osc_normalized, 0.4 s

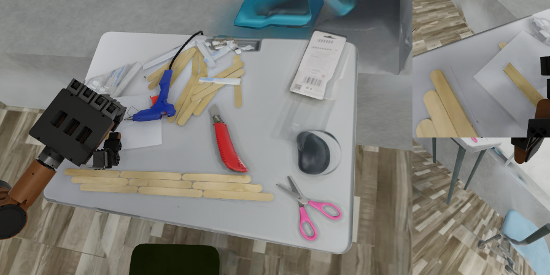R 335 -560 118, 79 -1 -61, 3 100 1, 150, tips -94 -46 167, -184 -207 116, -161 -231 111, -38 -91 42, -19 -109 35. L 703 207 23, 23 13 -96, 95 20 25, 13, tips -96 83 139, -80 92 138, -56 108 136, -37 91 42, -18 109 35. Camera 435 -242 727, 34 28 -90, 21 -95 -22

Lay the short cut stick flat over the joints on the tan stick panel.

[0.000, 0.000, 0.000, 0.000, 0.000, 0.000, -1.00, 0.000, 0.000, 0.000, 0.000, 0.000, 0.000, 0.000, 0.000, 0.000, 0.000, 0.000, 0.000, 0.000, 0.000, 0.000, 0.000, -0.002, -0.023, 0.000, 0.000, 0.000, 0.83, 0.000, 0.000, 0.000, 0.000, 0.000, 0.000, 0.000, 0.000, 0.000, 0.000, 0.000, 0.000, 0.000, 0.000, 0.000]
